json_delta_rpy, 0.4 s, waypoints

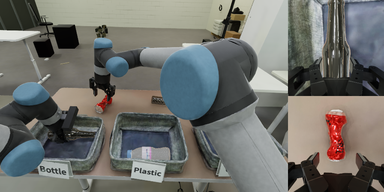R 591 216 100, 6 17 -98, -35 -92 -18, 70. L 388 331 38, 31 0 -95, -95 2 -31, 49. Camera -59 9 552, 83 -2 -56, -1 -100 2

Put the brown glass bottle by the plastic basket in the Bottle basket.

{"right": {"position": {"x": -2.0, "y": 11.4, "z": -41.5}, "rotation": {"roll": -0.3, "pitch": -0.1, "yaw": 1.1}, "grip": 0.89}, "left": {"position": {"x": -1.3, "y": -0.7, "z": 11.7}, "rotation": {"roll": -0.3, "pitch": 0.0, "yaw": 0.0}, "grip": 0.71}}
